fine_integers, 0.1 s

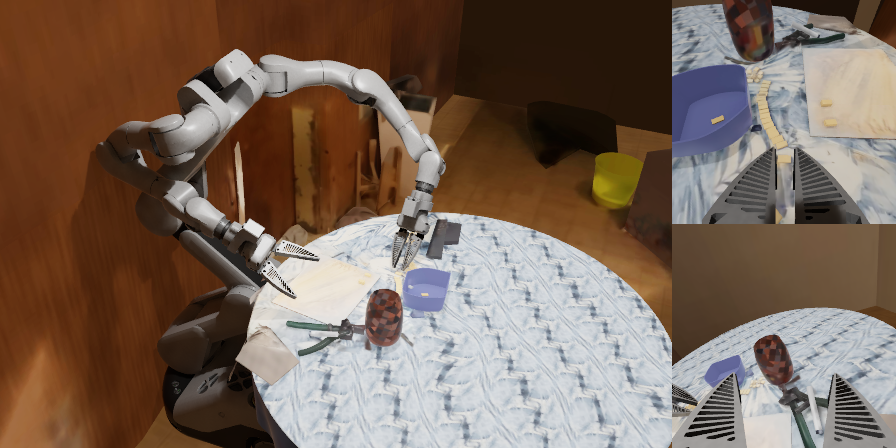R 335 -264 189, 92 -1 -38, -13 -95 -29, 119. L 514 70 31, -10 -64 -76, -99 16 0, 23. Camera 855 -1468 1255, -28 78 -56, 94 34 0
33454,-26363,18947,-24422,4143,-16414,11857,51434,6968,3107,16483,-19304,6068,2258

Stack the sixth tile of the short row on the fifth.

33454,-26363,18947,-24422,4143,-16414,11857,51431,6746,3236,16470,-19242,6120,2288
